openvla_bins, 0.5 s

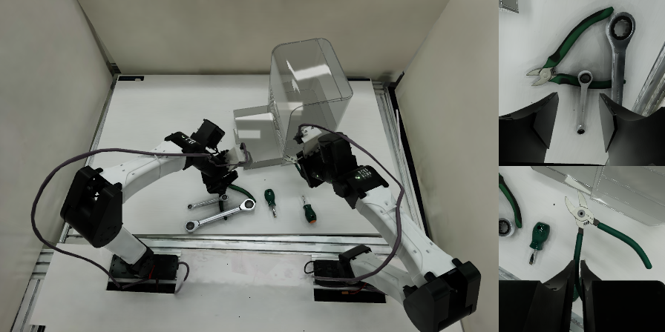R 158 18 834, -39 -18 90, 83 -49 26, 6. L -87 57 902, 49 39 78, 27 78 -56, 48. Camera 913, -1 -47 -88

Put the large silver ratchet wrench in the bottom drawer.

128 128 128 128 128 128 0 130 166 125 116 107 146 116
